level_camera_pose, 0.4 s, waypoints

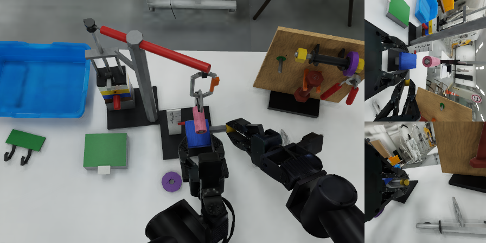R 136 918 307, -49 64 59, 7 71 -70, 22. L 43 892 265, -9 50 86, 99 0 11, 62. Camera 1012, 0 94 33, 100 0 0
R534730327451564559507571430022 L511723316491550586599500511062

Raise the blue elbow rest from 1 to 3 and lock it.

R537730327451564560507571430009 L511721316491550586599500511048
